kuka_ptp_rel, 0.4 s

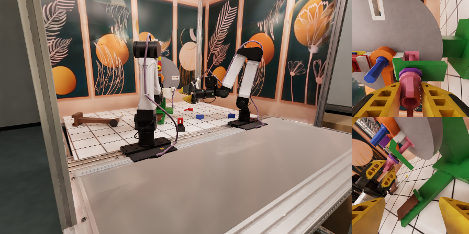R joints 42 80 12 62 1 42, 277 -71 148, 77 63 -12, 42 -63 -65, 70. L joints -38 99 27 75 -5 89, 354 53 182, 84 -54 5, 4 -4 -100, 22. Camera -667 608 328, 80 -54 -26, -55 -83 0

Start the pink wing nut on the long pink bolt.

R: GRIP(70.1)
L: PTP_REL {A1 0.14, A2 0.16, A3 0.46, A4 -0.54, A5 0.13, A6 12.63}
L: GRIP(11.4)
